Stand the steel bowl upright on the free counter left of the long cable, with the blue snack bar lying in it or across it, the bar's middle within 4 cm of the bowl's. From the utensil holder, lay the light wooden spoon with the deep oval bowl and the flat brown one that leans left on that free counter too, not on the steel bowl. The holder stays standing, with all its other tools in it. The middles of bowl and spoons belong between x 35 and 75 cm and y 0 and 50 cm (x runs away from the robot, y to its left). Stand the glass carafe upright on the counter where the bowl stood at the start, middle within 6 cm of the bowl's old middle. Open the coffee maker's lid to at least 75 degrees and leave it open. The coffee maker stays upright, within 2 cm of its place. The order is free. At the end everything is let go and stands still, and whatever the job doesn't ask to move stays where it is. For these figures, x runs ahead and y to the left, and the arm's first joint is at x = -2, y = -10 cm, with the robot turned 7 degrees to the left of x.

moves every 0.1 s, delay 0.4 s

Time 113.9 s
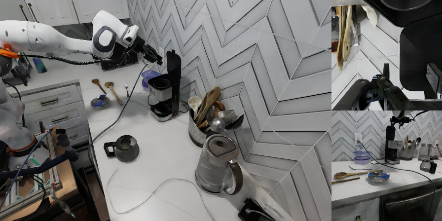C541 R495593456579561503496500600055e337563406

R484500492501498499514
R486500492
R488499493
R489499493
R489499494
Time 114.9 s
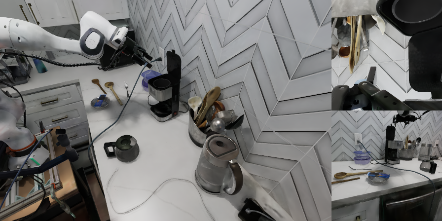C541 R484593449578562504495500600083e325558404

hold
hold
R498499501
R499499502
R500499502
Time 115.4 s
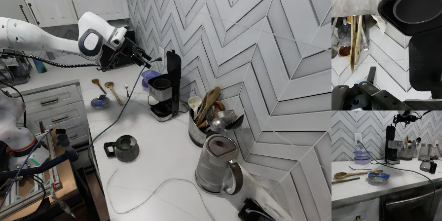C541 R484593448579561505494500600083e324558403

hold
hold
hold
hold
hold
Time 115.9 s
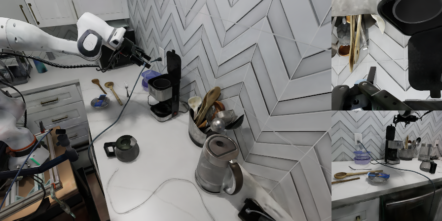C541 R483592448579560505494500600083e323558403

hold
hold
hold
hold
hold
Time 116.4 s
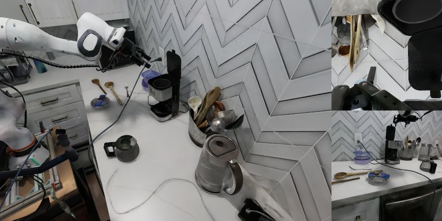C541 R483592448579560505494500600083e323558403

hold
hold
hold
hold
hold
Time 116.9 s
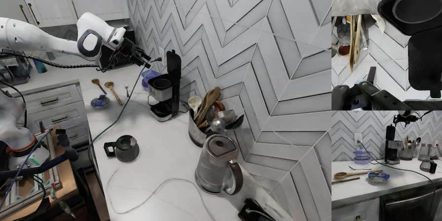C541 R483592448579560505494500600083e323558403

hold
hold
hold
hold
hold
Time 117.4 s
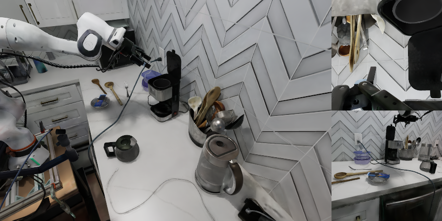C541 R483592448579560505494500600083e323558403

done
